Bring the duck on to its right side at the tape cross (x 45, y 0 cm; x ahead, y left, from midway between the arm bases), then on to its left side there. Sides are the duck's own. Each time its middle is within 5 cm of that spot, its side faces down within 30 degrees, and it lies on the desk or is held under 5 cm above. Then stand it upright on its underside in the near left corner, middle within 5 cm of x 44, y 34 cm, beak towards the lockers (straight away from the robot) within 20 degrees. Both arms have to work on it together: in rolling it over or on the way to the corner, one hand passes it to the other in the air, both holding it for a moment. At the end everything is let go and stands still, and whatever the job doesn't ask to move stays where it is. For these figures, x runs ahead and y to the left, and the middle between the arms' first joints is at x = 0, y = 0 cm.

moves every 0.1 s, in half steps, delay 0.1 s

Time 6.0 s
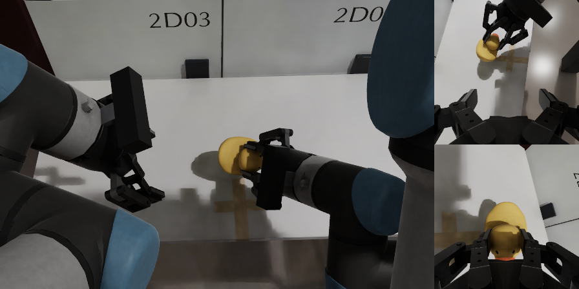C555 R514672359447554565507427568037 L482641338547584527513524404085

R499528424607460463490 L602612555576566477500
R500526442588470468490 L581590542561552482500
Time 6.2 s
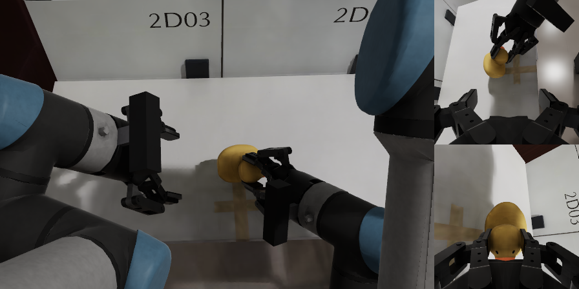C555 R514673356444546569499416555037 L487646341554579531504535406085

R501524458568480475490 L562568530549540487500
R502516474543488483490 L539544517533526492500
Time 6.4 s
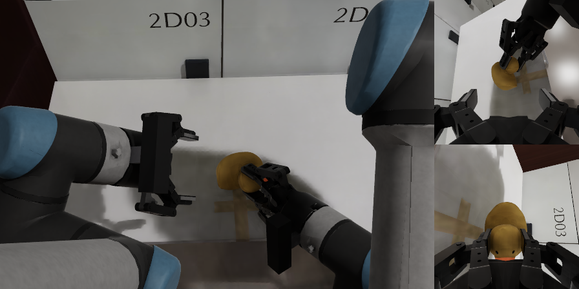C555 R514675352442535573489407536037 L492652344561571535494548412085

R501510486525494492490 L524526508518514495500
R502504494512498495490 L514514503510508499500
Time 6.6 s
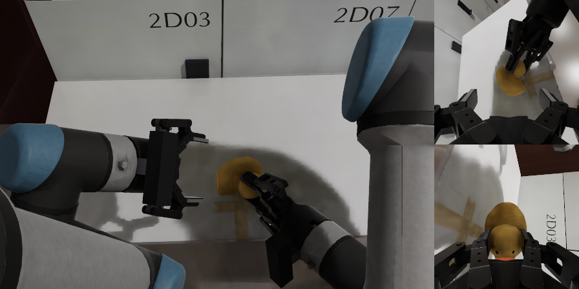C555 R513676350441530575484405526037 L495655346564567537490555417085

L508506501
L504504500
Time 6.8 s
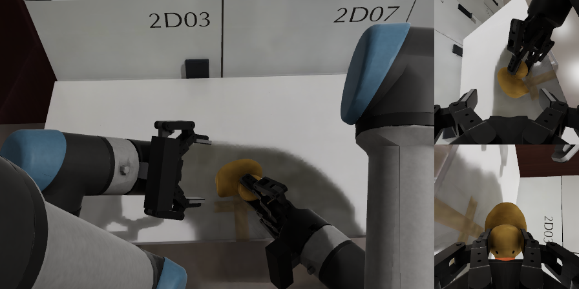C555 R513676349441528576483404522037 L496656346565566537489557418085

hold
hold
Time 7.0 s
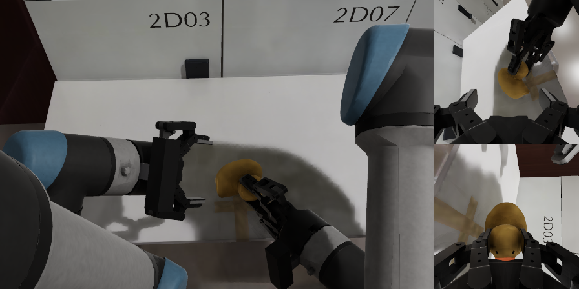C555 R513676349441528576483404522037 L496656346565566537488557419085

hold
hold
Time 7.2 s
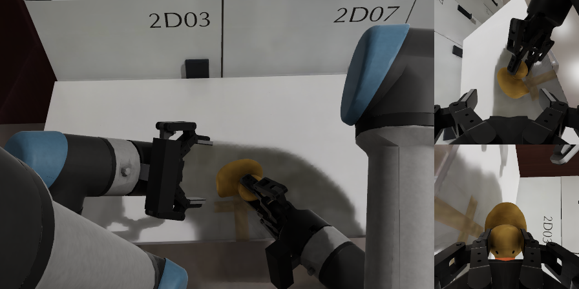C555 R514676349441528576483404522037 L496657346565566537488557419085

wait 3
R500496500490500503490
R498490500481502507490
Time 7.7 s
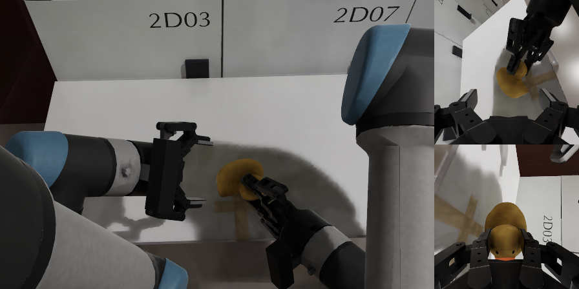C555 R514676349441528576483404522037 L496657346565566537488557419085

R498478500457508513490
R498466500436514520490
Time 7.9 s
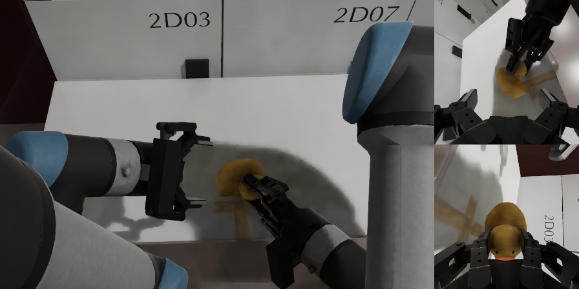C555 R514676350441530575484405525037 L496657346565566537488557419085

R498458500418522524490
R496450498406528526490
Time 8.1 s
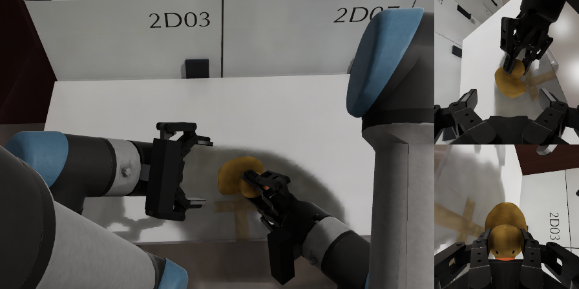C555 R514674350442536573488408536037 L496657346565566537488557419085

R496450494406530524490
R495452492410532520490
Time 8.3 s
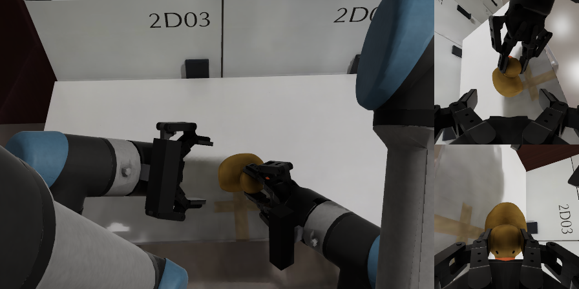C555 R514671351444546568495416553037 L496657346565566537488557419085

R495460490427528515490
R495468490443524510490
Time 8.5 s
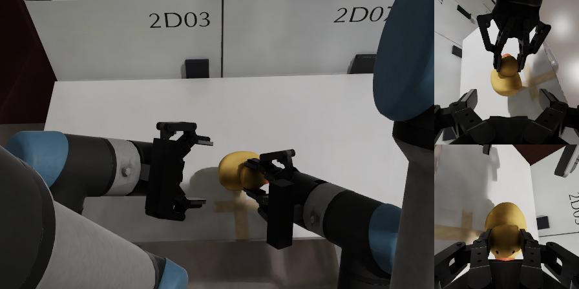C555 R514668351446556562503427569037 L496657346565566537488557419085

R497478490464516505490
R497486492480510505490
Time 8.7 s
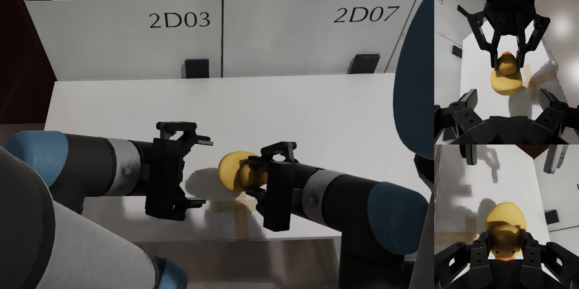C555 R514667350447563557509437577037 L496657346565566537488557419085

R496492496490504501490
R496496498
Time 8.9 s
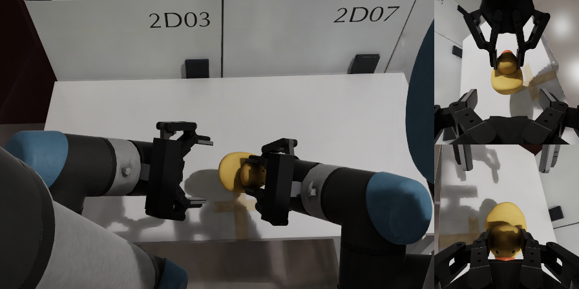C555 R514666350448566555511442580037 L496657346565566537488557419085

R496496498
R496498500
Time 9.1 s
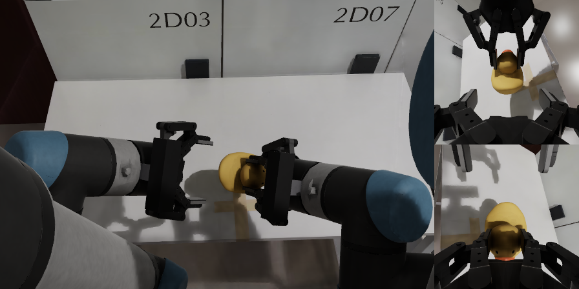C555 R514666350449566554512443581037 L496657346565566537488557419085

R496498500
hold
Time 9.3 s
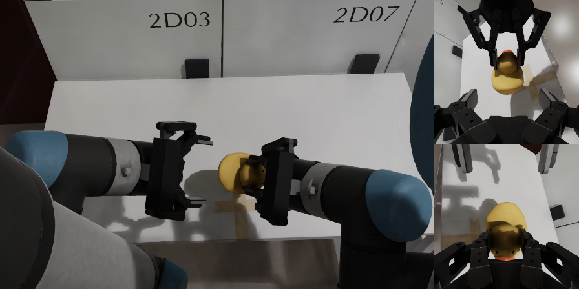C555 R514665350449567554512443581037 L496657346565566537488557419085

hold
hold
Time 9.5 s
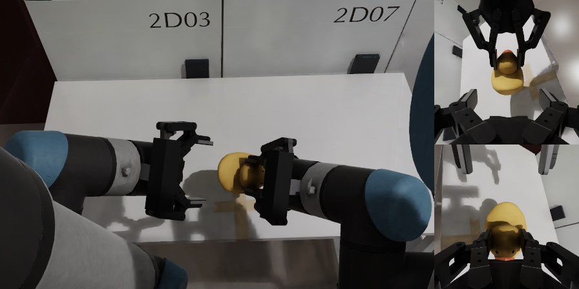C555 R514665350448566554511443581037 L496657346565566537488557419085

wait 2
L510510507
L519522513502500498500
L540544525
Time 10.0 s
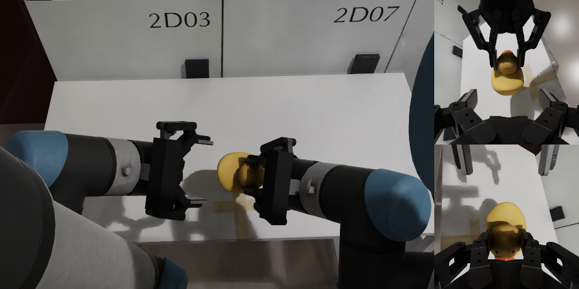C555 R514665350448566554511443581037 L496657346565566537488557419085

L558562534504500498500
L567572541
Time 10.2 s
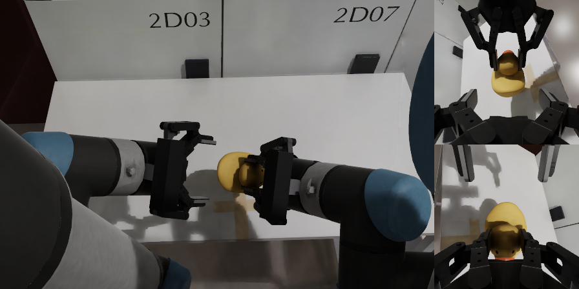C555 R514665350448566554511442581037 L498658348566565538489558419085

L573578543
L567572539
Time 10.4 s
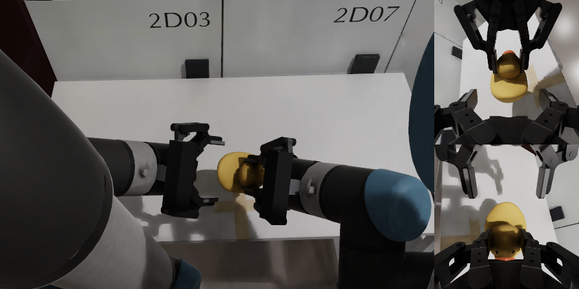C555 R514665350448566554511442581037 L502662350566565538489559420085

L560564532
L546552523
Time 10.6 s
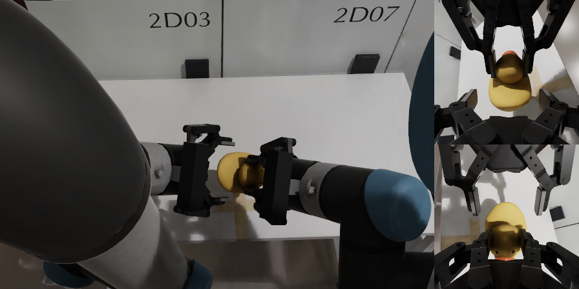C555 R514665350448566554511443581037 L506666353566564539489559420085

L535540516
L523528510
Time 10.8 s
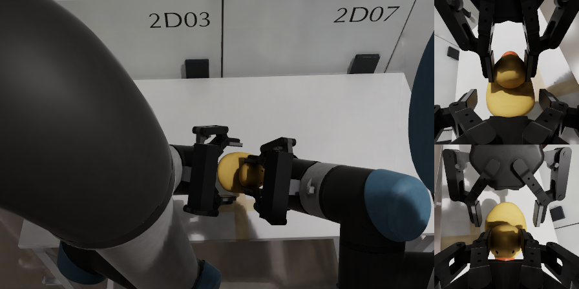C555 R514665350448566554511443581037 L509669354566564539489559420085

L516518507
L508512503498500500460
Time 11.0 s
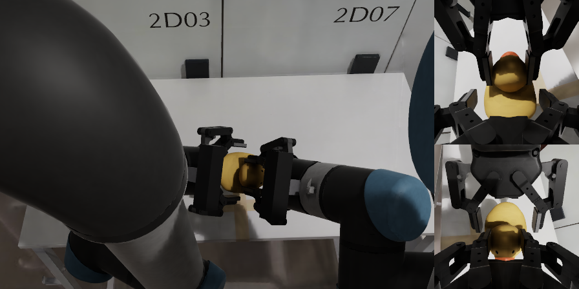C555 R514665350448566554511443581037 L511671355566564539489559420085

L504506500498500500460
L500506498498500500460
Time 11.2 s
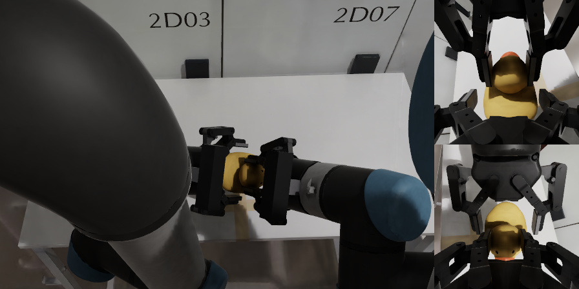C555 R514665350448566554511443581037 L511671355566564539489559420085

L500504498
L500504498498500500460
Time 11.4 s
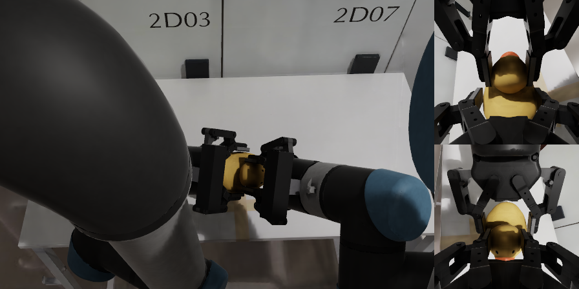C555 R514665350449566554511442581037 L511672355566564538489559420067

L500504498500500500460
L500504498500500500460
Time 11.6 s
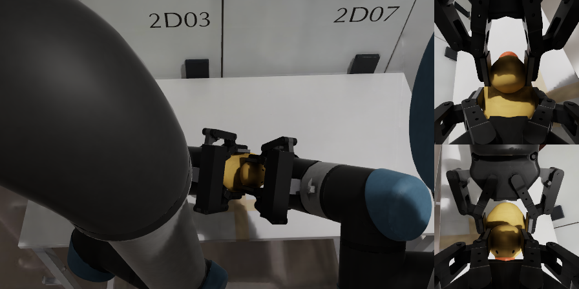C555 R514665350449566555512442581037 L511672355566564538489559420064

L500504498500500500460
L500504500
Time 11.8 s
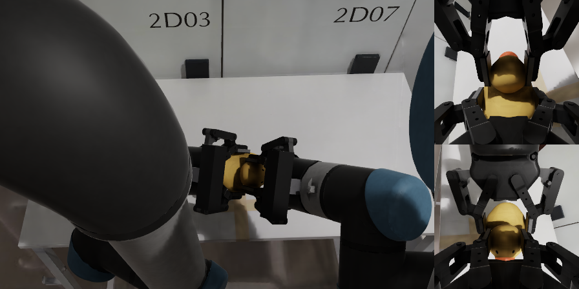C555 R514665350449566555512442581037 L511672355566564538489559420064

L500504500
R498500498500500502518 L500504500
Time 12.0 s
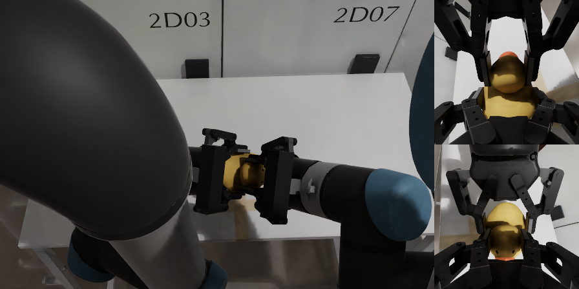C555 R514665350449566555512442581037 L511672355567564538489559420064

R498500498500500502518 L500504500
R503494492500500502518
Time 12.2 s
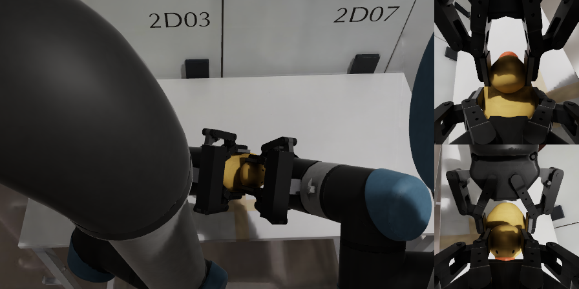C555 R514665350449566554512442581037 L511672355567564538489559420064

R507488488500500500518
R522470477500500500518
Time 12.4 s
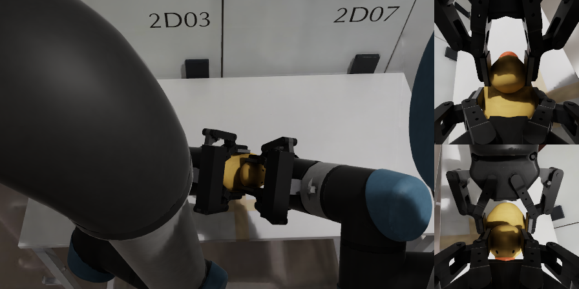C555 R514665350448566554512442581044 L511672355567564538489559420064

R536456468
R561434460500500500530 L498504498492492495490
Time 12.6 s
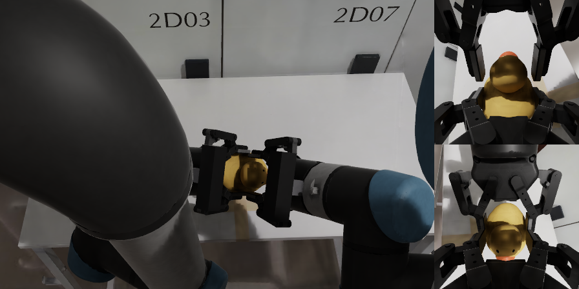C555 R515664349448566554512443581055 L511672355567564538489559420064

R581418454500500500530 L498504498487484489490
R601406457500500500530 L500504494468464474490
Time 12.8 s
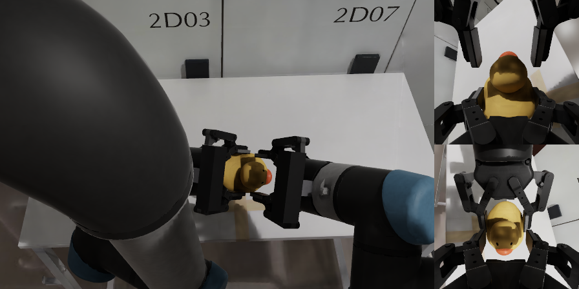C555 R519659346448566554512443581055 L511672355567564538491558419064

R615400460500500500530 L501506492453448459490
R616406472500500500521 L503508488432428439490
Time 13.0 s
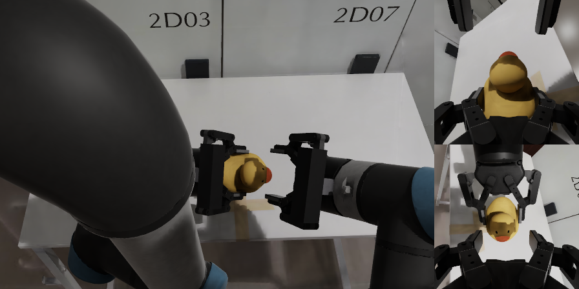C555 R524655344448566554512443581071 L511672355567563539497555416064

R614412480500500500506 L507512484415414426490
R593432488 L509514481404408415490
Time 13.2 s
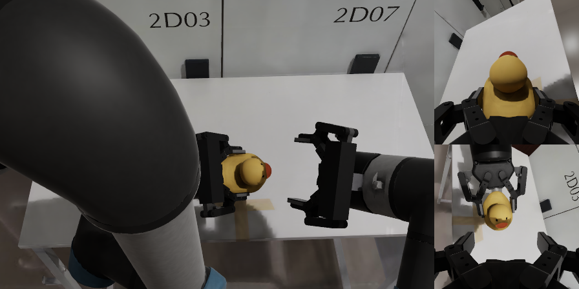C555 R531649343448567554511443581085 L511673355568561541515543411064

R573448493 L512518479396404407490
R548464497 L514518479391406402490
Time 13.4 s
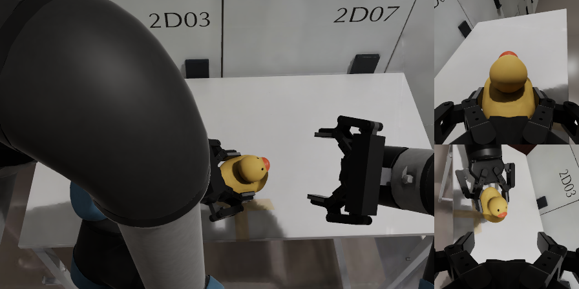C555 R537645342448567554512443582085 L512673354570557543538522410064

R530478500 L516520477387406396490
R516486501 L517518479381408391490
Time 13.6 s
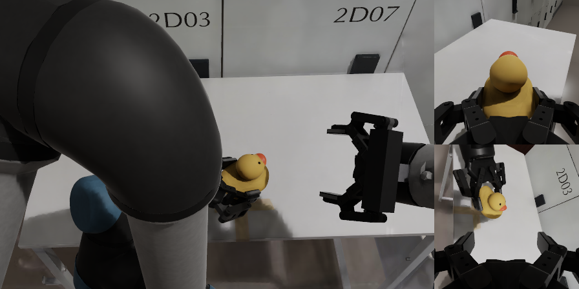C555 R540643341448567554512443582085 L512674353572553545556496417064

R508492501 L517516481376410387490
R504494502 L517512485372414383490
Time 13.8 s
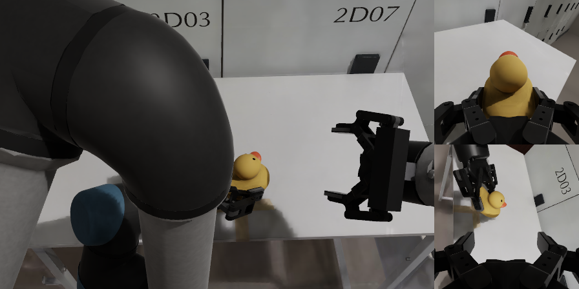C555 R542642341448567554512443582085 L513675352573548548565469431064

R504494502 L517508487370416379490
R502496502 L515502489378426385490
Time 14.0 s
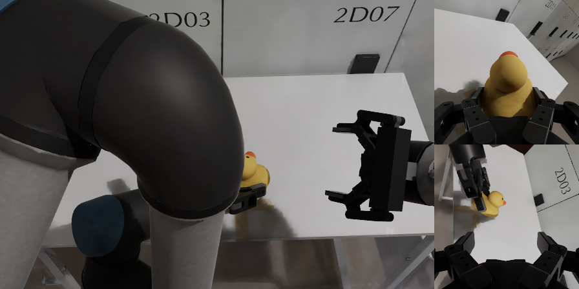C555 R542642341448567554512443582085 L514676351575544549566443451064

L515498493385432392490
L510496495404446409490
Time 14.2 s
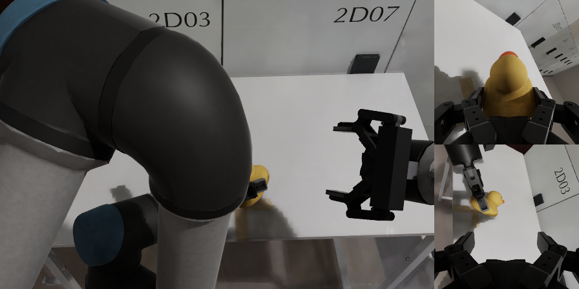C555 R542641341448566554512443581085 L515677351576539551557422474064

L508496497423460428490
L506496496447474450490
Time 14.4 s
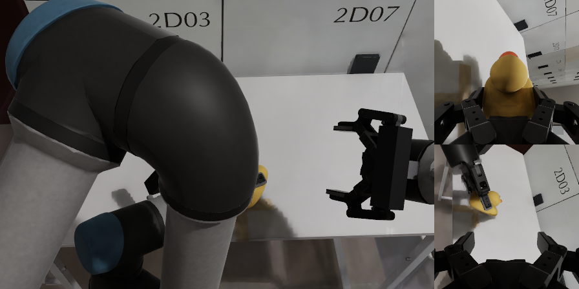C555 R542641341448566554512443581085 L515676351577535553542409498064

L504498498470486472490
L504498498485492485490
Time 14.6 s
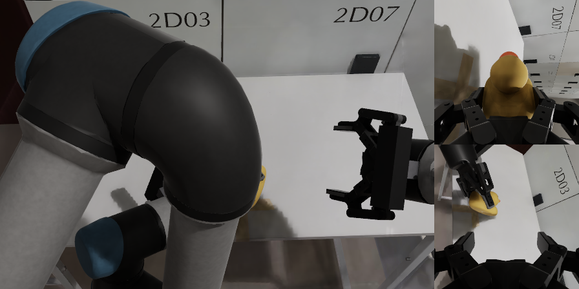C555 R542641341448566554512443581085 L516676351578532554530406513064

L504498498492496493490
L502500498
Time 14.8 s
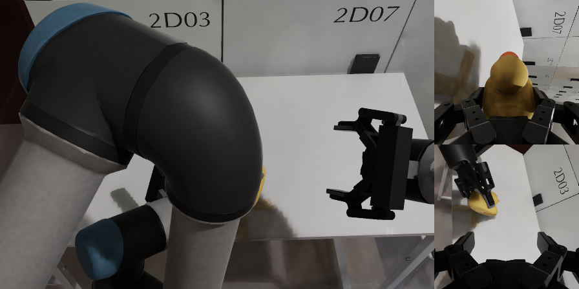C555 R542641341448566554512443581085 L516676351578531554527405517064

hold
hold
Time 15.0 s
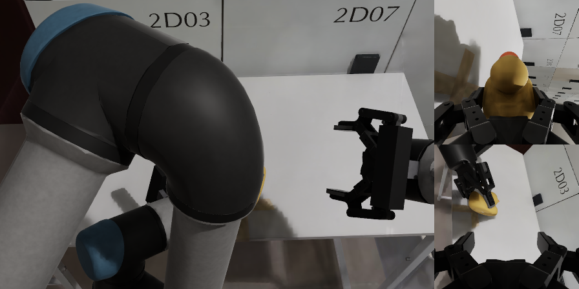C555 R542641342448566554512443581085 L516676351578531554526405518064

hold
hold
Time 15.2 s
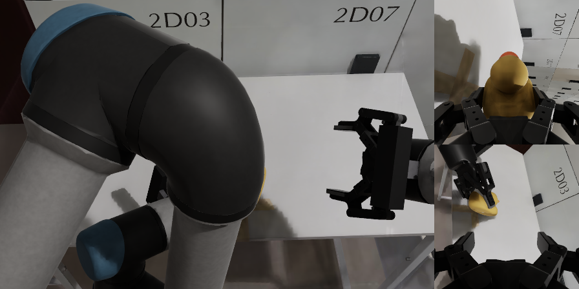C555 R542641342448566554512443581085 L516676351578531554525405518064

L486492497505498508490
L474484498509496515490
L432474495519490539490
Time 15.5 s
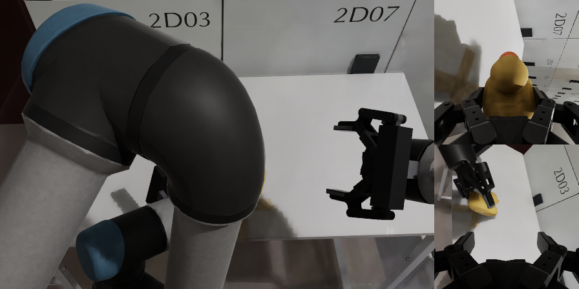C555 R542641341448566554512443581085 L516676350578532555526405518064

L394462495530486560490
L350462494535484577490
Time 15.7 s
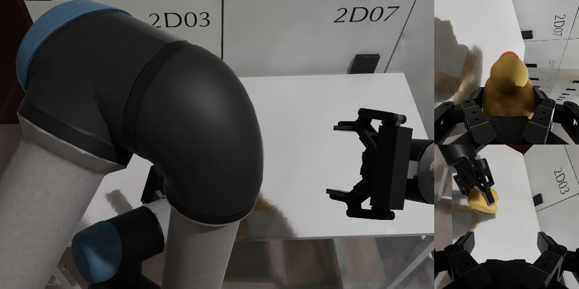C555 R542641341448566554512443581085 L513675350575535557532406516064

L318462491538482589490
L294470490536484593490
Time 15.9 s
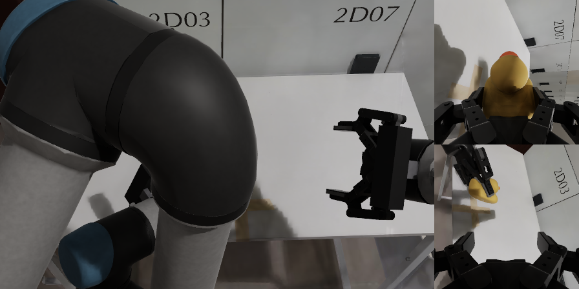C555 R542641341448566554512443581085 L505673350567541562545411511064

L280478489532486594490
L272488486526488594490
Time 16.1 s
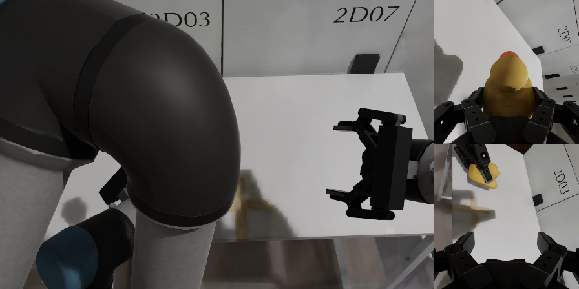C555 R542641341448566554512443581085 L493671349556548568561421506064

L268498486522490594490
L267510484515492595490
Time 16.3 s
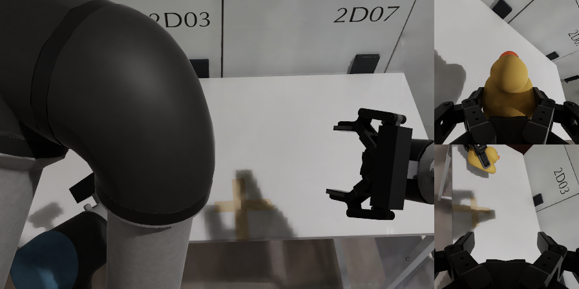C555 R542641341448566554512443581085 L480670349544554572575434503064

L267518484511494597490
L279530485505494599490
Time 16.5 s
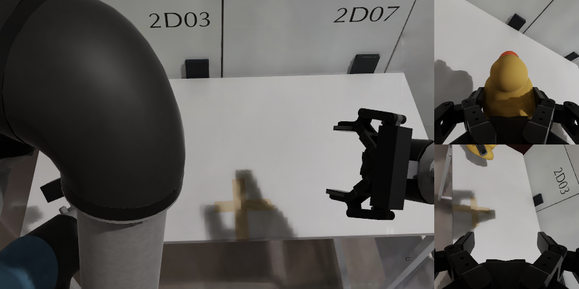C555 R542641341448566554512443581085 L466671348532558575586450503064

L291540485501496598490
L316552487498496580490
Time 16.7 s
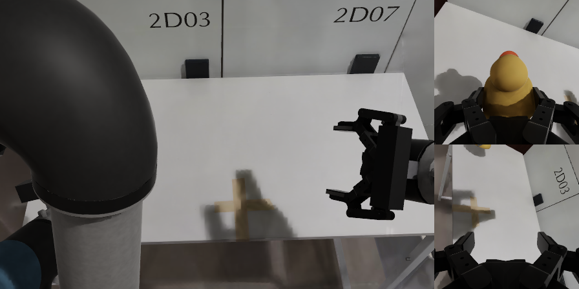C555 R542641341448566554512443581085 L453673347518562576595468503064

L339562487498498562490
L374570489497498540490
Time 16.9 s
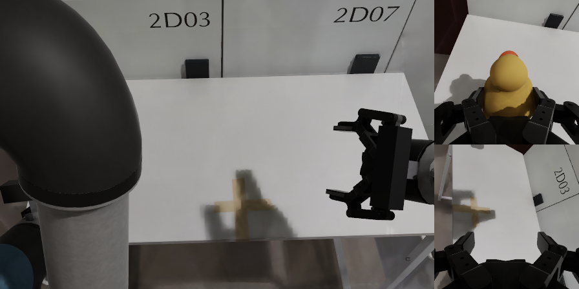C555 R542641341448566554512443581085 L441676346506564576599486504064

L404574491498500522490
L436564496499500512490
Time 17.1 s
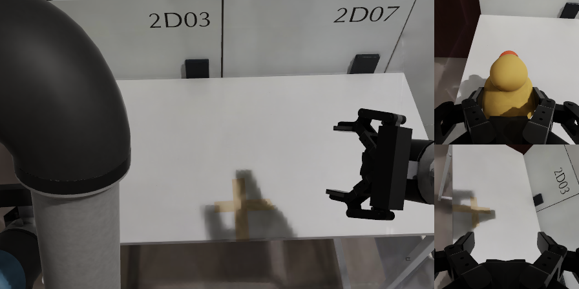C555 R542641341448566554512443581085 L433680346499565576600496504064

L460554497
L478536498
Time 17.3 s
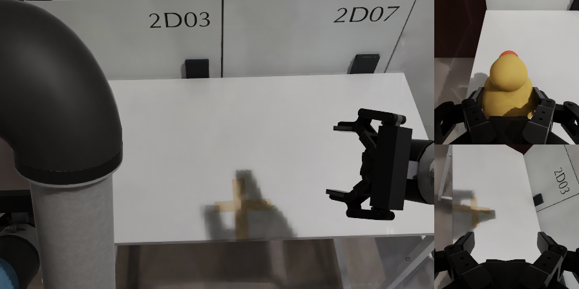C555 R542641341448566554512443581085 L429684345497565576600499504064

L488522501
L494512502
